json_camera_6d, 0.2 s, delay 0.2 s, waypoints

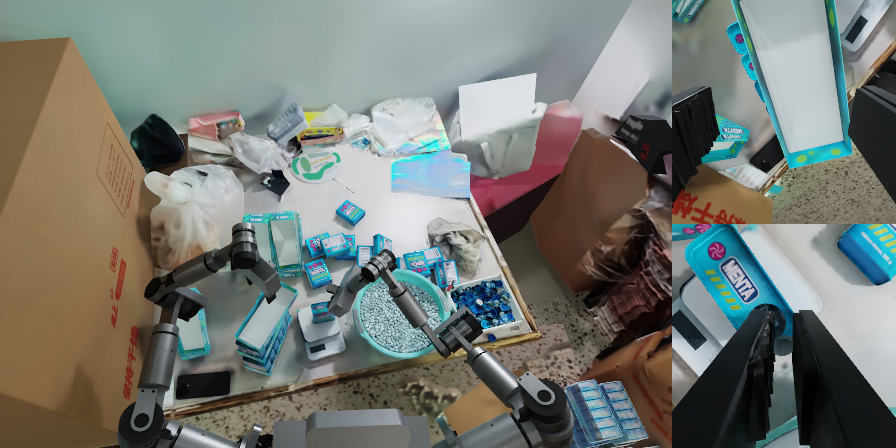R -6 255 1337, -33 42 85, 40 -75 53, 10. L -212 184 1156, -2 57 82, 73 57 -38, 72. Camera 1398, 1 -57 -82
{"right": {"position": [-0.006, 0.255, 1.337], "rotation": [-0.854, -0.515, -0.076, 0.405, -0.748, 0.526], "gripper": 0.010}, "left": {"position": [-0.212, 0.184, 1.156], "rotation": [0.684, -0.595, 0.422, 0.730, 0.570, -0.378], "gripper": 0.072}}

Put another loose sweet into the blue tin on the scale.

{"right": {"position": [-0.022, 0.259, 1.337], "rotation": [-0.854, -0.514, -0.079, 0.403, -0.751, 0.523], "gripper": 0.002}, "left": {"position": [-0.212, 0.184, 1.156], "rotation": [0.689, -0.590, 0.421, 0.724, 0.571, -0.387], "gripper": 0.072}}
